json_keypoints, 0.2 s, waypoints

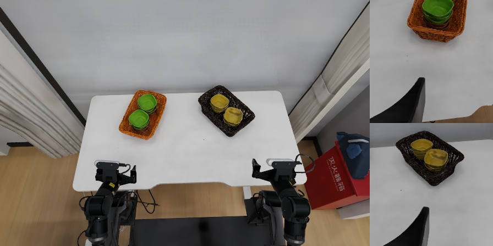R 120 -281 320, 84 6 -53, 2 -100 -7, 100. L 112 289 281, 78 -7 -62, -7 -100 2, 100. Camera -188 31 1152, 50 1 -87, 0 -100 -1
{"right": {"points": [18.2, -288.0, 384.2, 118.1, -221.3, 324.5, 121.0, -340.8, 316.2]}, "left": {"points": [18.4, 297.9, 355.4, 107.4, 229.5, 282.0, 116.1, 348.9, 279.0]}}

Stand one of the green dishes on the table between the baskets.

{"right": {"points": [51.6, -290.2, 396.7, 146.6, -226.0, 329.2, 138.1, -338.4, 307.9]}, "left": {"points": [47.7, 303.9, 364.4, 127.6, 243.9, 276.7, 142.6, 356.8, 287.8]}}
